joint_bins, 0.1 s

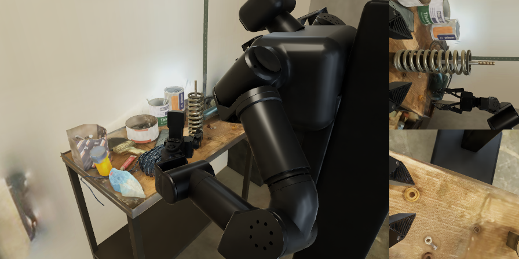R joints -117 -82 138 -120 -17 12 59, 323 -291 75, -8 30 -95, 97 26 0, 40. L joints 46 29 13 -140 21 4 -46, 278 99 176, 50 -85 -17, -86 -50 0, 61. Camera -261 720 648, 55 -67 -49, -77 -63 0

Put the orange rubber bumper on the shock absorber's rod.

129 128 128 128 128 127 127 101 128 128 128 128 128 128 128 154
